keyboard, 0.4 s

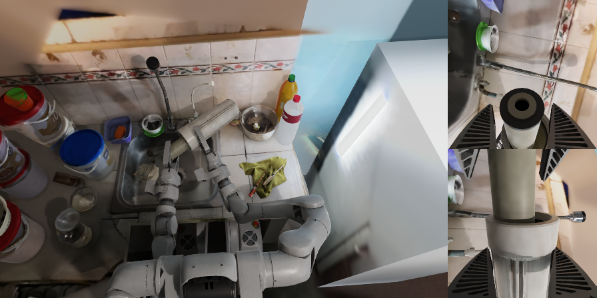R -140 992 687, -46 -26 85, 7 -96 -26, 106. L -248 1016 617, 0 3 100, -18 -98 3, 97. Camera 1230, -2 85 52, 100 2 0

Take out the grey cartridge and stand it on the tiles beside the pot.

R> r1 s1 x21 L> d8 r1 w3 x40
